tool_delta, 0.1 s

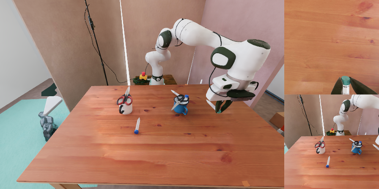R 402 419 445, -1 100 8, -100 0 -7, 20. Camera 490, -2 55 83, 100 4 0

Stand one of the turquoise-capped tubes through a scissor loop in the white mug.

R496499467500499500480
